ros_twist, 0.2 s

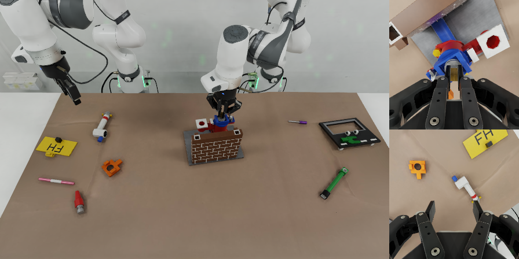R 481 -463 296, 0 -1 -100, -70 -72 1, 66. L 462 72 187, 0 -1 -100, -38 -93 1, 13. Camera 1058 -40 876, -60 1 -80, 0 100 1

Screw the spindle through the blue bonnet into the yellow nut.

right_twist: {linear: {x: 0.000, y: 0.000, z: 0.000}, angular: {x: 0.00, y: 0.00, z: 0.00}}
right_gripper: {position: 0.066}
left_twist: {linear: {x: -0.001, y: -0.004, z: -0.003}, angular: {x: 0.02, y: 0.01, z: 1.84}}
left_gripper: {position: 0.000}
